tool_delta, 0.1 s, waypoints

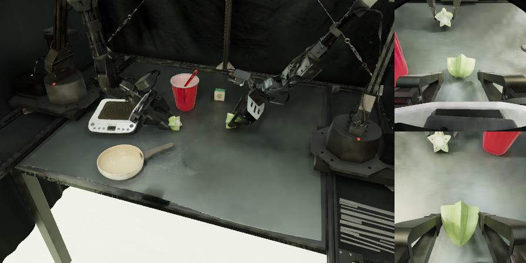R 113 576 831, -67 72 21, 28 -1 96, 44. L -94 595 848, 86 43 -27, -30 0 -95, 54. Camera 617, 0 60 80, 100 0 0

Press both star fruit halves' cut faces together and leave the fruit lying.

R500499500500500500493 L505500508500503501501
